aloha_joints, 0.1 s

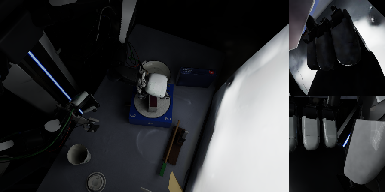R joints -25 -37 29 -113 44 -21, 236 -82 142, 3 -9 -100, 40 -91 9, 35, tips 43 104 72, 47 43 77, 26 77 10, 41 75 -2, 54 74 -18. L joints 10 -80 51 -108 -89 154, 437 115 151, 15 -38 -91, 93 37 0, 63, tips 37 -114 78, 38 -25 82, 23 -72 14, 36 -75 1, 53 -72 -12. Camera 560 -223 948, -18 37 -91, 90 44 0
[0.167, -1.397, 0.886, -1.883, -1.553, 2.684, 0.67, 0.037, -0.114, 0.078, 0.038, -0.025, 0.082, 0.023, -0.072, 0.014, 0.036, -0.075, 0.001, 0.053, -0.072, -0.012, -0.441, -0.643, 0.513, -1.977, 0.769, -0.361, 0.37, 0.043, 0.104, 0.072, 0.047, 0.043, 0.077, 0.026, 0.077, 0.010, 0.041, 0.075, -0.002, 0.054, 0.074, -0.018]

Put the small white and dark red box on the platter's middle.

[0.159, -1.393, 0.881, -1.883, -1.556, 2.686, 0.75, 0.037, -0.114, 0.078, 0.038, -0.025, 0.082, 0.023, -0.072, 0.014, 0.036, -0.075, 0.001, 0.053, -0.072, -0.012, -0.441, -0.643, 0.513, -1.977, 0.769, -0.361, 0.43, 0.043, 0.103, 0.072, 0.047, 0.043, 0.077, 0.026, 0.077, 0.010, 0.041, 0.075, -0.002, 0.054, 0.074, -0.018]
